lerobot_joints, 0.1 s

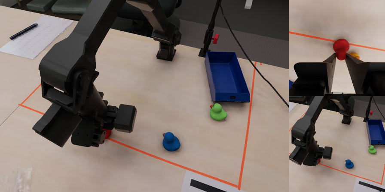R joints -10 130 106 -79 3 -17, 379 -76 39, -21 -2 -98, 13 -99 -1, 19. Camera 614 130 500, -60 -22 -77, -32 95 -2
{"j1.pos": -9.8, "j2.pos": 129.6, "j3.pos": 106.3, "j4.pos": -78.6, "j5.pos": 3.3, "j6.pos": -17.0, "grip.pos": 22}

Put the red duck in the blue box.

{"j1.pos": -9.8, "j2.pos": 129.0, "j3.pos": 111.4, "j4.pos": -84.6, "j5.pos": 3.3, "j6.pos": -17.0, "grip.pos": 16}
